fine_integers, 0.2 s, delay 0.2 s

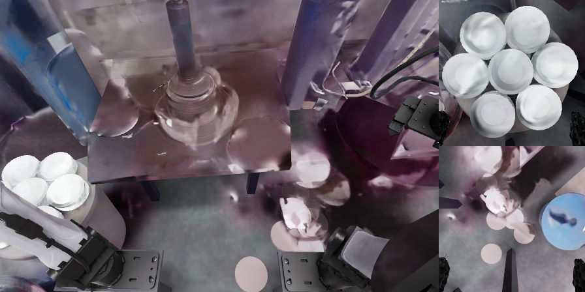R 195 -381 187, 28 -22 -93, -61 -79 0, 94. L 209 572 107, 21 34 -92, 85 -53 0, 93. Camera -82 -9 561, 58 2 -81, 2 -100 -2
19536,-38079,18694,28198,-9627,5204,9392,20948,57231,10732,-25263,-14080,-5294,9307

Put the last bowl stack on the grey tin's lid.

done
